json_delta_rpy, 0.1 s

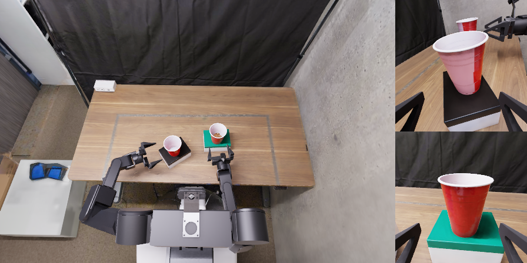R 453 -131 155, 99 15 1, 15 -99 0, 99. L 422 215 155, 43 -89 -16, -90 -40 -17, 99. Camera -81 -23 1340, 47 1 -88, 2 -100 0

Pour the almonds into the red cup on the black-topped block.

{"left": {"position": {"x": 1.2, "y": 0.2, "z": -3.8}, "rotation": {"roll": -0.9, "pitch": 0.8, "yaw": -0.2}}}
